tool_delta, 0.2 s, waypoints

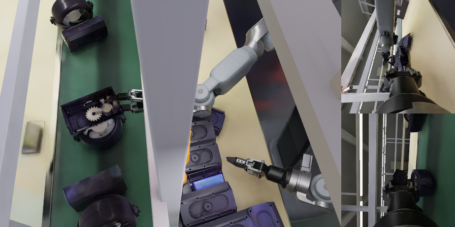R -190 830 489, -100 -1 -7, -1 100 3, 63. L 198 926 327, -89 20 41, 25 96 7, 26. Camera 992, 0 88 48, 100 0 0

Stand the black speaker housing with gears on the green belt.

R504500502500501500478 L502504500501501498499
